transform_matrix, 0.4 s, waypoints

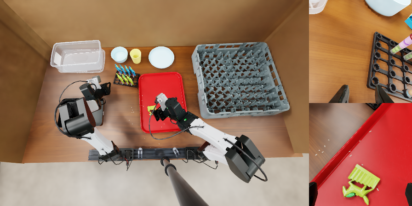R 261 9 110, 48 58 -66, 66 -73 -15, 87. L 443 334 38, 83 -25 -50, -1 -90 44, 28. Camera 29 30 895, 31 -1 -95, -2 -100 0
right matrix: 0.571 0.663 0.483 0.261 0.363 -0.732 0.576 0.009 0.736 -0.154 -0.659 0.110; gripper: 0.087
left matrix: 0.558 -0.009 0.830 0.443 0.363 -0.896 -0.254 0.334 0.746 0.443 -0.496 0.038; gripper: 0.028

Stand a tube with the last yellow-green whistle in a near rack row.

right matrix: 0.756 0.356 0.549 0.261 0.232 -0.930 0.285 0.029 0.612 -0.088 -0.786 0.080
left matrix: 0.495 0.265 0.827 0.454 0.631 -0.764 -0.133 0.383 0.597 0.588 -0.546 0.078; gripper: 0.029
